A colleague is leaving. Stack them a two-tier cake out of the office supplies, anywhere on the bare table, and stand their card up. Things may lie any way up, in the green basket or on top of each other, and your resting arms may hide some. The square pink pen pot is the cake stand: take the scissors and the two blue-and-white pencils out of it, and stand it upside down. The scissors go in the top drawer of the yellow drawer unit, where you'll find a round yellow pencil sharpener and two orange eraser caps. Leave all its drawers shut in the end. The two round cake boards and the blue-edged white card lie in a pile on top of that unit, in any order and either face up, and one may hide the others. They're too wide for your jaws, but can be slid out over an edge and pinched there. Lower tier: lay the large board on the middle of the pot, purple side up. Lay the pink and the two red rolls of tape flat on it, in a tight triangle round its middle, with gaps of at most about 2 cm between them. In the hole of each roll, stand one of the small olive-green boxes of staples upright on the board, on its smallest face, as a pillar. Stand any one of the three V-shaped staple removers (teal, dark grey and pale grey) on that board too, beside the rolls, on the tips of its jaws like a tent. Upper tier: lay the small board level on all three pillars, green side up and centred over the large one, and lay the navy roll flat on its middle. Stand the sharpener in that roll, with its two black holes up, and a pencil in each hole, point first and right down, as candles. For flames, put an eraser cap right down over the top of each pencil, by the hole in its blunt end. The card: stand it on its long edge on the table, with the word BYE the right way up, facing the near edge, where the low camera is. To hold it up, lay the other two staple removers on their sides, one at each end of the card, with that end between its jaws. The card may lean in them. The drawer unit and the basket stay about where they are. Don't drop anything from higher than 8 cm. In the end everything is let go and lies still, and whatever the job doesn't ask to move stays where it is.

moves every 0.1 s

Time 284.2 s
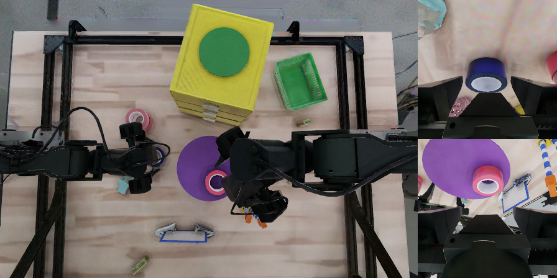C585 R511629237448580471550501413078 L464672251549587508483500599074

hold
hold
hold
L497495499
L494490499
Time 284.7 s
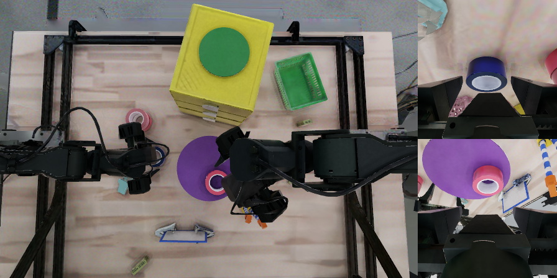C585 R511629237448580471550501413078 L463671251549587509484500599074

L493488499
L493488499
L494487499
L494486499
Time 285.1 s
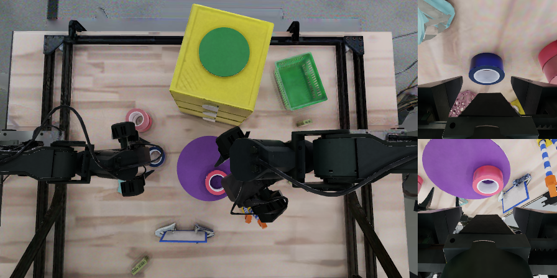C585 R511629237448580471550501413078 L460666250549587509484500599074

L494486499
L497491499
L499490500499500500505
L500487500499500500505
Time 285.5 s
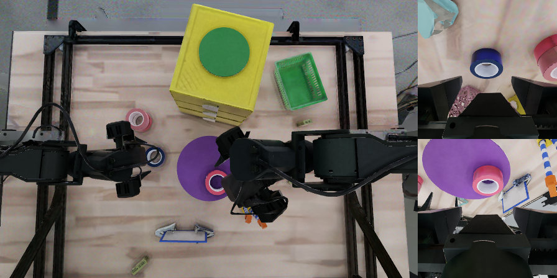C585 R511629237448580471550501413078 L459661250549587509483500599077

L500488500
L500495499
hold
hold
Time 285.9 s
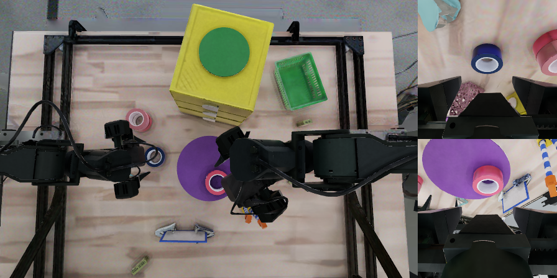C585 R511629237448580471550501413078 L459659250549587508483500599078

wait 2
L498500502501497499500
L494501508503491498500
L488502516505483496500
L483501523507476493500
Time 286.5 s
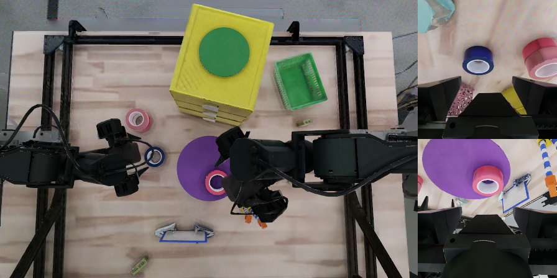C585 R511629237448580471550501413078 L456660254550584521468496595078

L480499527509472489500
L478496529509471486500
L478494528508472484500
L481493524506475483500
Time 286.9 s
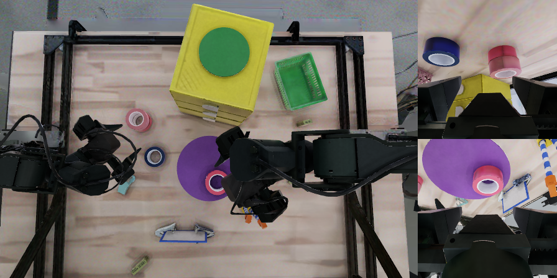C585 R511629237448580471550501413078 L448658265551569551434495575078

L484494519505481485500
L490496512504489490500
L496498504502496496500
hold
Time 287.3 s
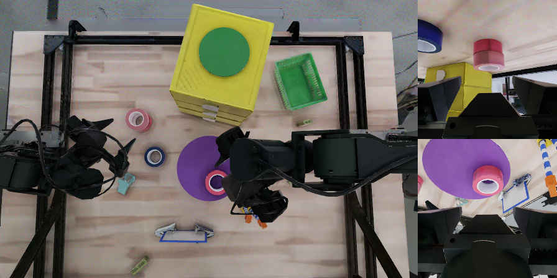C585 R511629237448580471550501413078 L444656269552560561424500565078

hold
hold
hold
L502503505
L504506509
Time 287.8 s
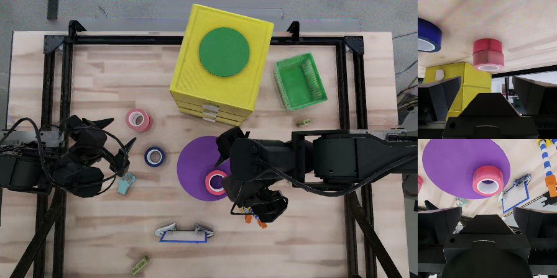C585 R511629237448580471550501413078 L445657270552560561423500564078

L503506508
L504507506
L506509508
L505507506
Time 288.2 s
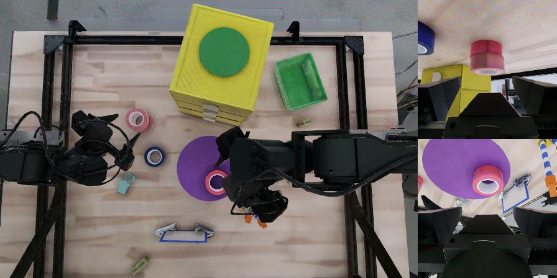C585 R511629237448580471550501413078 L447659273552560561424500564078

L505507506
L506509508
L505507507
L505507506
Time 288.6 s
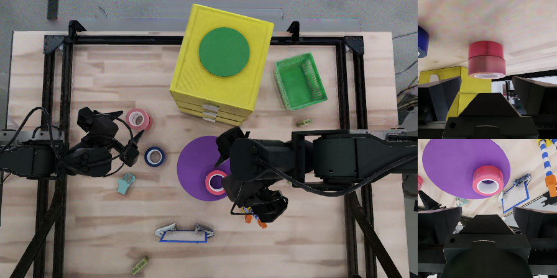C585 R511629237448580471550501413078 L449662276552560561424500565078

L506509507
L505508507
L505506506
L506507506
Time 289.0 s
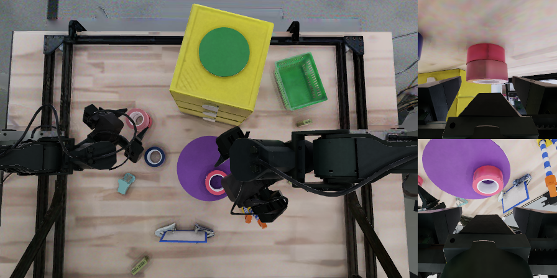C585 R511629237448580471550501413078 L451665278552560561423501564078

L503505505500500500470
L501502501501500500470
L499502500500500501480
L499501500500500501488
